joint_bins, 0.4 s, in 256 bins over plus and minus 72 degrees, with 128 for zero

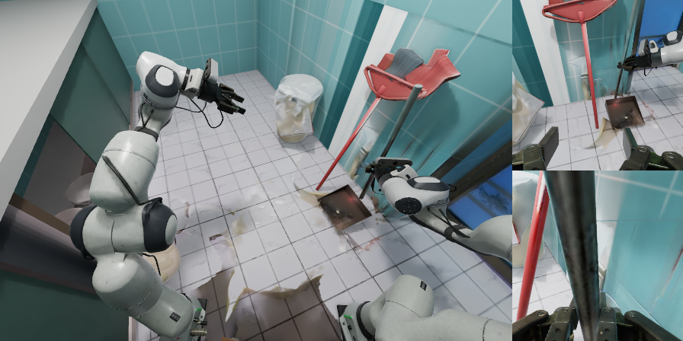R joints 50 -32 -63 -140 -131 160 99, 596 -490 393, 89 -21 -40, -17 -98 14, 23. L joints -22 7 23 -76 -61 94 79, 618 142 680, 14 -85 -51, -99 -16 0, 72. Camera -66 63 1122, 63 3 -77, 4 -100 0

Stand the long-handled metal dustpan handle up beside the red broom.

129 128 127 128 129 127 127 1 128 128 128 128 128 128 128 209
